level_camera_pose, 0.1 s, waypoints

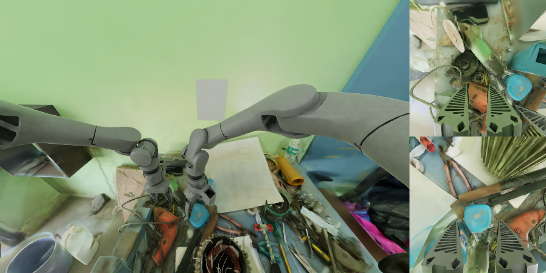R -40 622 354, -2 100 2, -71 0 -71, 111. L -214 601 382, 0 100 7, 100 0 -1, 58. Base. Camera 702, 0 51 86, 100 1 0
R490656339498600502429500429111 L447650345500600507600500499058 B500500500

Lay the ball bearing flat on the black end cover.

R490661339498600501429500429112 L446659347500600507600500498059
